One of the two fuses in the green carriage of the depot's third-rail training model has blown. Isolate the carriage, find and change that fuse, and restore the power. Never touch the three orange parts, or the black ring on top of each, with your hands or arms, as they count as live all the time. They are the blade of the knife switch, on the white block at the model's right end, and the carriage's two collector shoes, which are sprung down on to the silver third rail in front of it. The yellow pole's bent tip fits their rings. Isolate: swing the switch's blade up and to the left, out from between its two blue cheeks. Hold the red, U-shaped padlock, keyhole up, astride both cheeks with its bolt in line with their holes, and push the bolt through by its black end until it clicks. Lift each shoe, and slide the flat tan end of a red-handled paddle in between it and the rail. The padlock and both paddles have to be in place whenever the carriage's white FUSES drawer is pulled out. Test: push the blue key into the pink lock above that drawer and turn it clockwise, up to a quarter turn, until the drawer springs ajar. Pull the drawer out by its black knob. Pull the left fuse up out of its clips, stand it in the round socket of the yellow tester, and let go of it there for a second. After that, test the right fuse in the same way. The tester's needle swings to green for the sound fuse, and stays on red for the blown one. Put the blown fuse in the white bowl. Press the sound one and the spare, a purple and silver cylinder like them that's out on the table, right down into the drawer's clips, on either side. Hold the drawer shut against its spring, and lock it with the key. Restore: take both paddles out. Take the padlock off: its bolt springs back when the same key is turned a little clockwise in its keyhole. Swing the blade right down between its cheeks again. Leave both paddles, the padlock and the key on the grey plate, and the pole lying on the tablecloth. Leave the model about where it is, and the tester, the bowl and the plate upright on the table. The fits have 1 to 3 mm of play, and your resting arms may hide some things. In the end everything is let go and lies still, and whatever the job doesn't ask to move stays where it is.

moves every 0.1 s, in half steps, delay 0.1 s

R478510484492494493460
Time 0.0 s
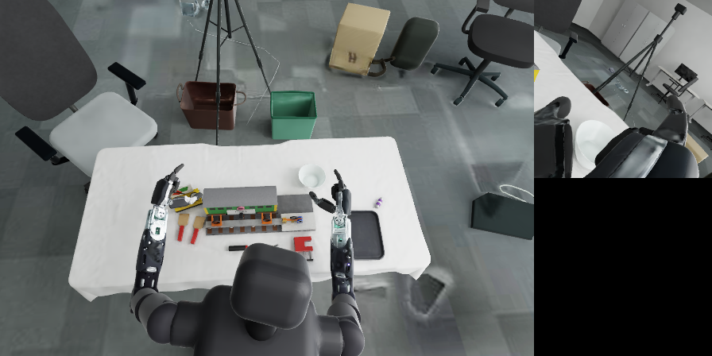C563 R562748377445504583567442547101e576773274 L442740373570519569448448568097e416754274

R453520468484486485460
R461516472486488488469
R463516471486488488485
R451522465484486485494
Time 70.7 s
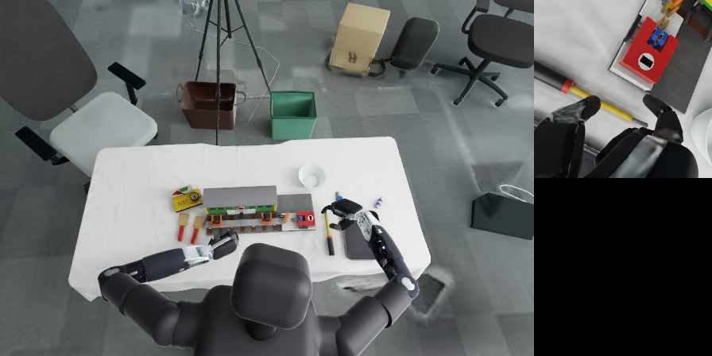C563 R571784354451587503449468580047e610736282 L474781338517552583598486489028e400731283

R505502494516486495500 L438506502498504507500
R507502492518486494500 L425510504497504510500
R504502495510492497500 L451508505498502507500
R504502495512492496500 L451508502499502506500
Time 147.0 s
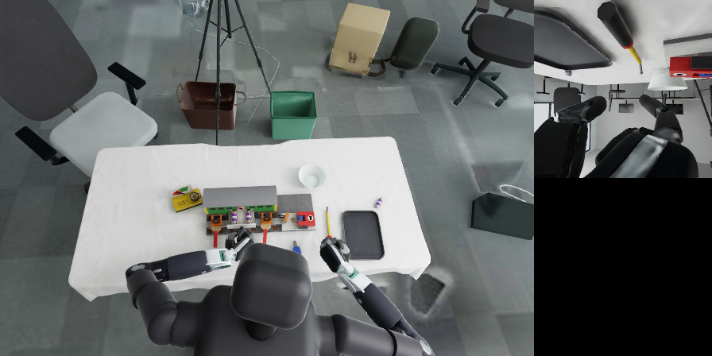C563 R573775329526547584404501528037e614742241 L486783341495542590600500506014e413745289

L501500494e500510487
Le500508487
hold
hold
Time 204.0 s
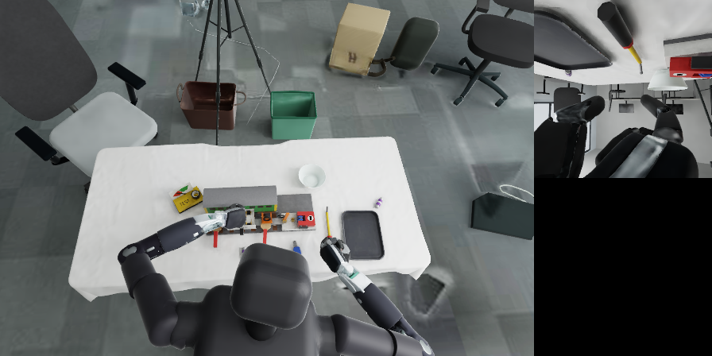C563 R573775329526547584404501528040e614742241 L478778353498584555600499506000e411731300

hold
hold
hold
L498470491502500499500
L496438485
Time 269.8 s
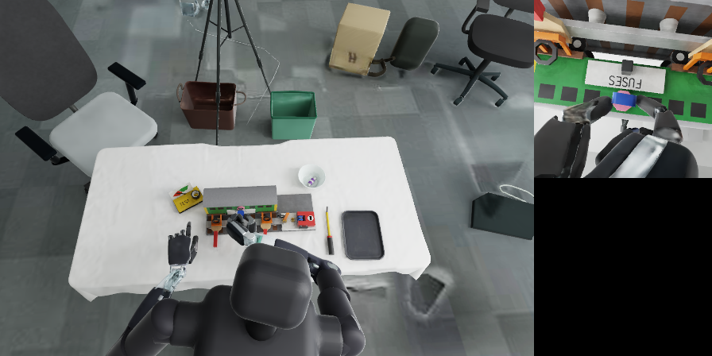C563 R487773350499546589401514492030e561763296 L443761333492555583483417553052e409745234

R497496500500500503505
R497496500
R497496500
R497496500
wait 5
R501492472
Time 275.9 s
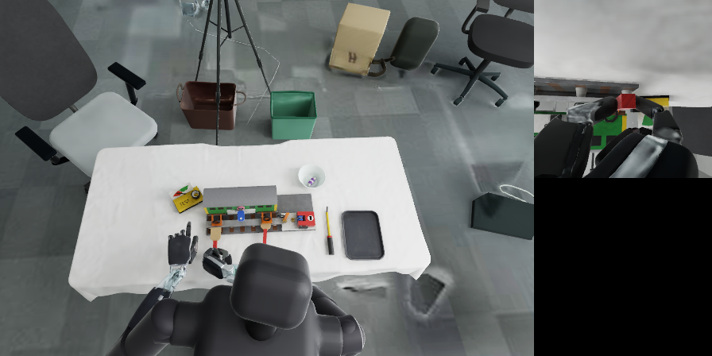C563 R462788321481555581403503475014e547773281 L443761333492555583483417553053e409745234

R499454488
R496470495e489506486
R497490500e492506486
hold
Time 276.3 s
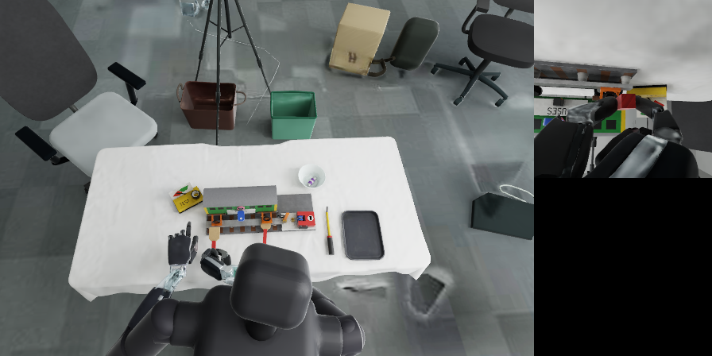C563 R462781319480555581403503475014e546774280 L443761333492555583483417553053e409745234

hold
hold
R529492498502494503491
R556482495505488506491
R572482496508486507491
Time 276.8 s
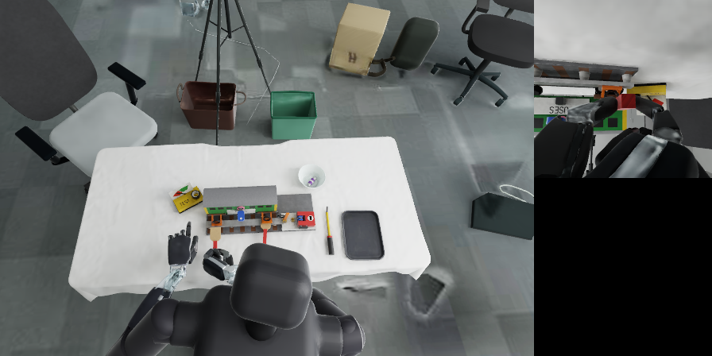C563 R468780319475553581404501471014e551774279 L443761333492555583483417553053e409745234

R548488497504490505491
R549490498504492505491
R560484497506490508491
R572484498506490508491
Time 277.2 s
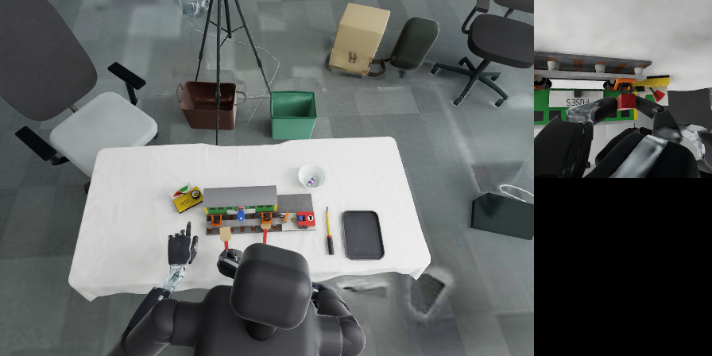C563 R477777318467550581407498464014e564774279 L443761333492555583483417553053e409745234

R549490498504494505491
R548492501504496505491
R560486500504496509491
R574486502507496510491
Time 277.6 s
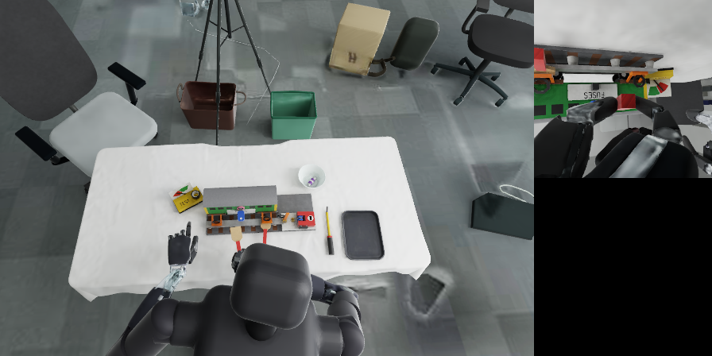C563 R489774318461545580409494459014e577771277 L443761333492555583483417553053e409745234

R548492501505498506491
R548496504504502505491
R561490504503502510491
R575492506504504509491
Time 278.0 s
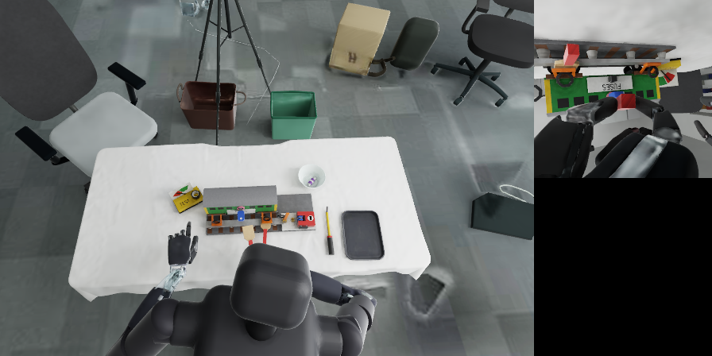C563 R502772319457539582410490458014e591766272 L443761333492555583483417553053e409745234

R548496504502504506491
R549500508502510509491
R561498511502516513491
R570502512501520512491
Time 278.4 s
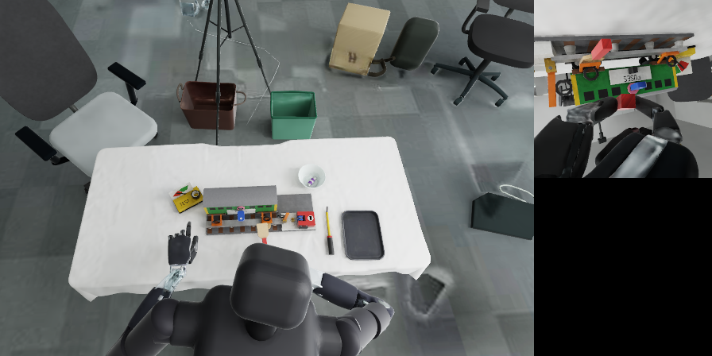C563 R514771321461534585408483464014e600760265 L443761333492555583483417553053e409745234

R563506517501526514491
R561510521499532516491
R561516524495536514491
R561518524494536512491
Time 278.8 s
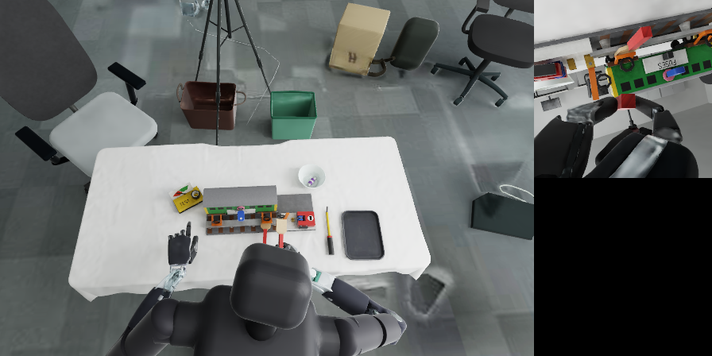C563 R526772324474530592405474481014e605757257 L443761333492555583483417553053e409745234

R562518526493536510491
R563518527490536507491
R566516528491538504491
R565516526491536504491
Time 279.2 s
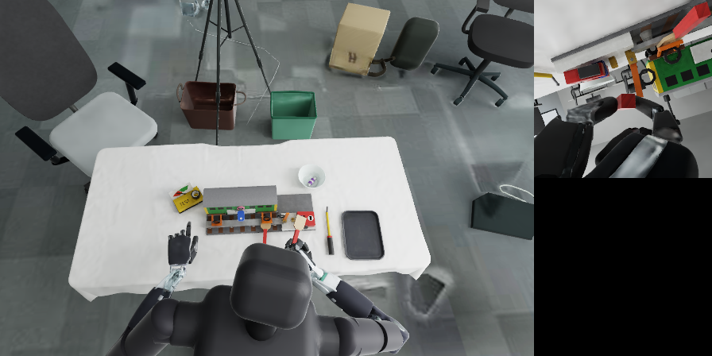C563 R540775330500534594406468512014e605757252 L443761333492555583483417553053e409745234

R539510515492522503491
R540510517493522500491
R557512525490530500491
R542510519491522502491
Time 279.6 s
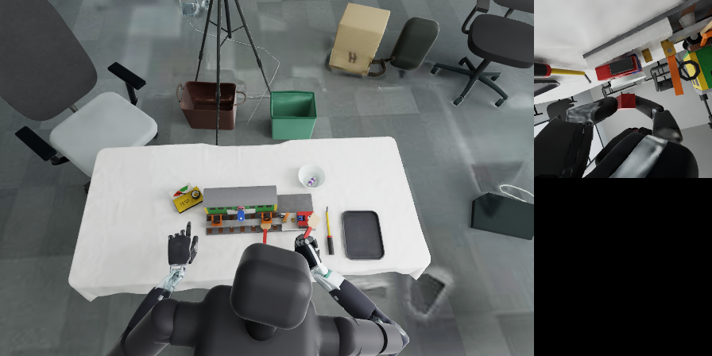C563 R551778335518540590411468532014e605758250 L443761333492555583483417553053e409745234

R542510519490520500491
R557514525486528498491
R544508519492522499491
R542506519492520499491
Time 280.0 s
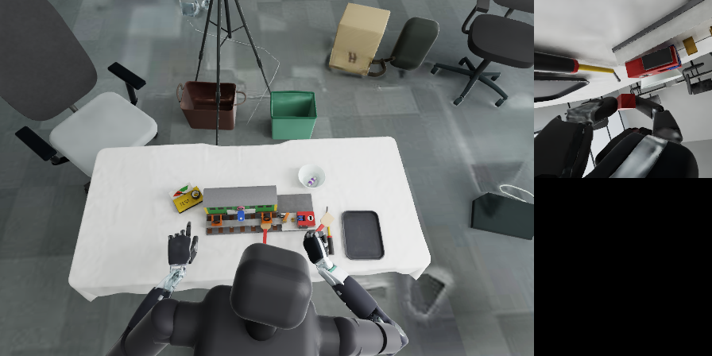C563 R560780338532546583417471548014e604758251 L443761333492555583483417553053e409745234

R557512525485528496491
R544508522490520497491
R543506520490520497491
R557512525485526496491
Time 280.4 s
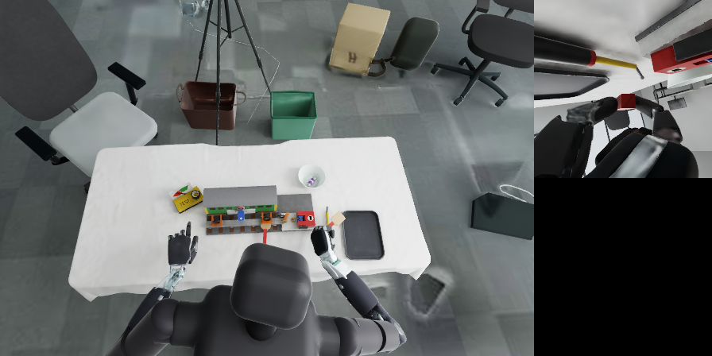C563 R569782342544552573425477562014e604759253 L443761333492555583483417553053e409745234

R543506520490520497491
R543506520490520497491
R557512525485526496491
R546508521490522497491
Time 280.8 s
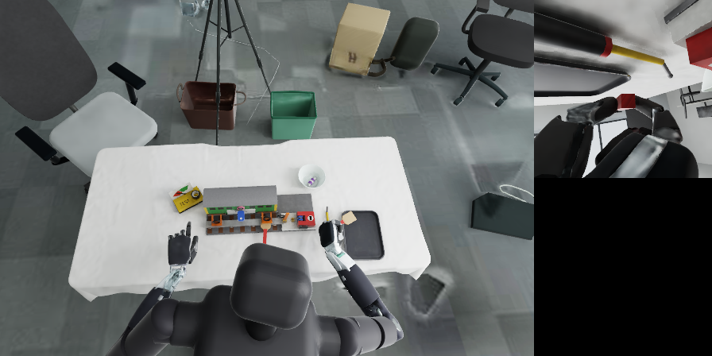C563 R579784346557557560436486575014e602760256 L443761333492555583483417553053e409745234

R543506520490522497491e482516519
R557510525485526496491e478516527
R543506520492520499491
R536510518492518499491
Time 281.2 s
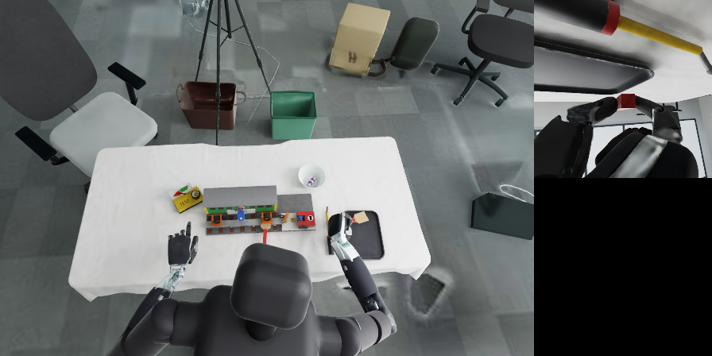C563 R590786350567560544449494586014e599762261 L443761333492555583483417553053e409745234

R539518518490520497491
R536514518492518499491
R520508510496510501491
R506514505e481516502
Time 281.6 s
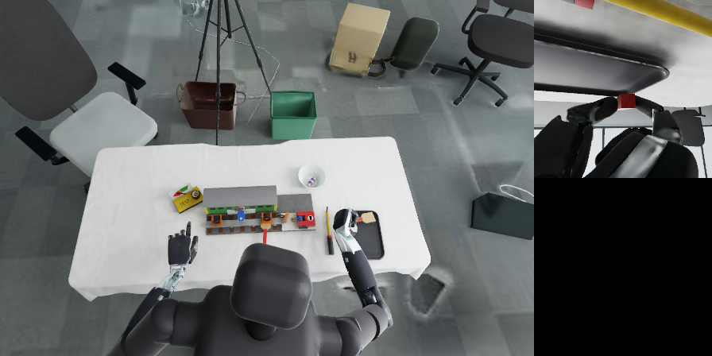C563 R597789354573561531460500592014e597763265 L443761333492555583483417553053e409745234

R502522503e478520497
R502526499498502501491
R504518499
R503514500
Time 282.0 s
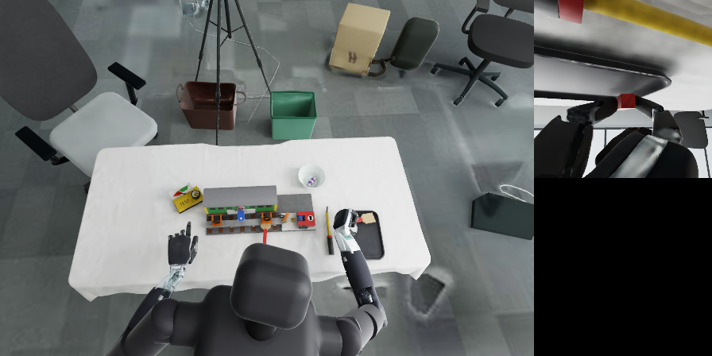C563 R598792354573561531461500592014e594766266 L443761333492555583483417553053e409745234

R500512500
R500512500e482514499
R500514500e478516497
R499516498
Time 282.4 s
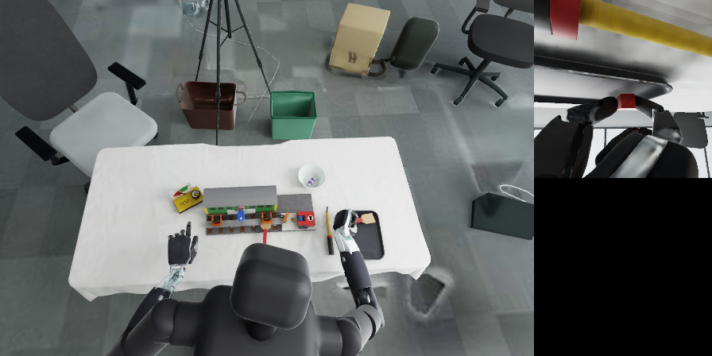C563 R598795354573561531461500592014e593767265 L443761333492555583483417553053e409745234

R499510498
R500504500500502500519
R500502500500502500519
R500502500500500500513
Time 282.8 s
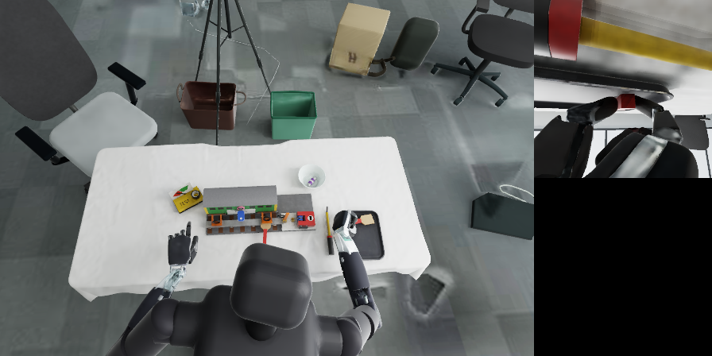C563 R598796354573561530461500592018e592768265 L443761333492555583483417553053e409745234

hold
hold
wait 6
R497466500
R494432499
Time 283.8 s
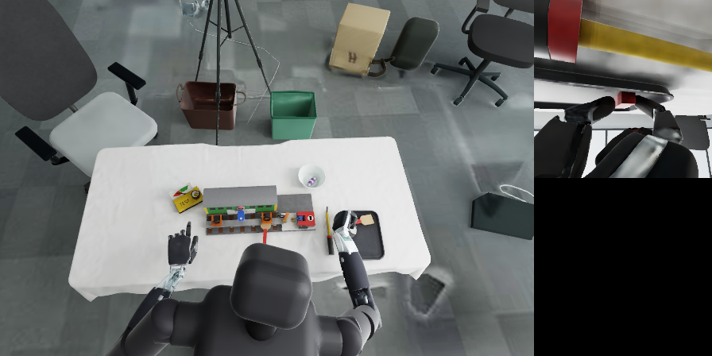C563 R597794354573562530461501592020e592768265 L443761333492555583483417553053e409745234

R471434495502486499512
R449454489502476499512
R451472485500478500507e486514481
R448478484502478499500e480518480
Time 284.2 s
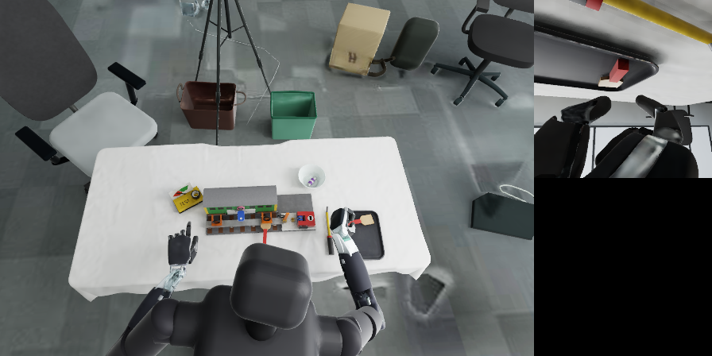C563 R591784353570561538452501588028e593767264 L443761333492555583483417553053e409745234

R437482483503474500500
R445484484500476500500
R445486484500476500500
R437486483502472499500e484514485
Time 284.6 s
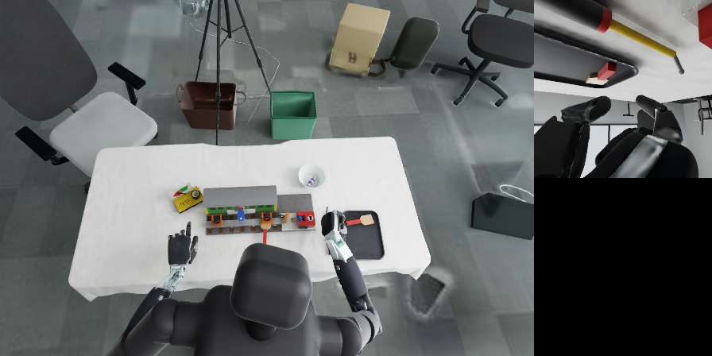C563 R578780349562560551436500577028e591769260 L443761333492555583483417553053e409745234

R446488485502476499500e476518485
R445492484501478502500
R437492483501472502500
R444494485500476500500
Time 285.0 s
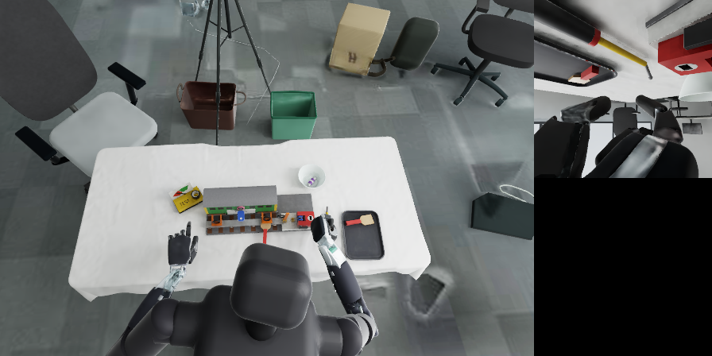C563 R566778346551559563422500563028e588771258 L443761333492555583483417553053e409745234

R446494485502476499500e485510494
R437494483502472499500e485510494
R445496484500478500500
R446496485502476499500
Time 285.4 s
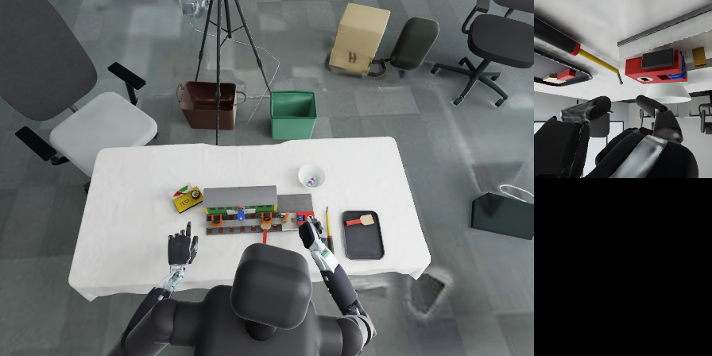C563 R556778343541559570414501550028e587772258 L443761333492555583483417553053e409745234

R437498483503472500500
R448498484502478499500
R446500485502476499500
R435500484502472499500
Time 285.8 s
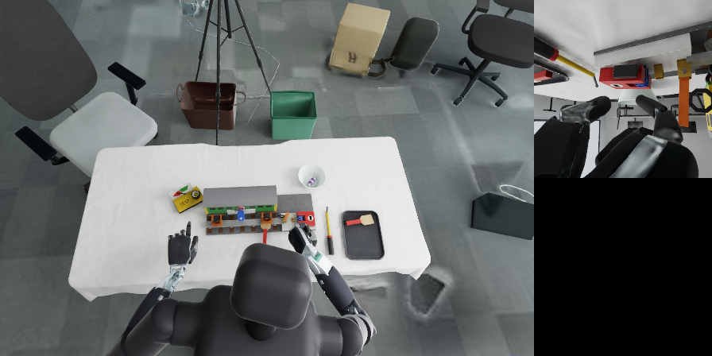C563 R544778340528558577406501534028e587772258 L443761333492555583483417553053e409745234

R446500485502478499500
R446504485502476499500
R437508483502472499500
R448506487500476500500
